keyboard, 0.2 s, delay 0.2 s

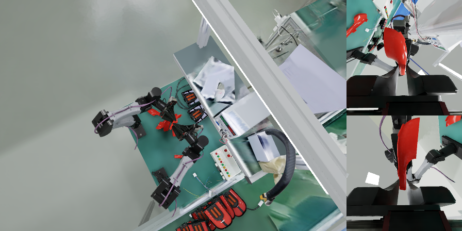R 9 984 174, -63 7 78, -43 80 -42, 21. L 6 1001 209, 80 12 -58, 44 -78 44, 21. Camera 1252, 0 97 23, 100 0 0

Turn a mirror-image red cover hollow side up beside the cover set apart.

R> d1 e1 l1 x21 L> a18 r2 w14 i3 q2 l3 z21
